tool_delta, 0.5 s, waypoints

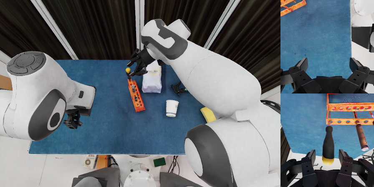R -44 677 420, -67 73 -14, 25 5 -97, 49. L -222 575 161, -1 100 -2, -10 -3 -99, 85. Camera 879, 0 92 39, 100 0 0

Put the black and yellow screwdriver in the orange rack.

R482501435498499502501 L500500500500500500501
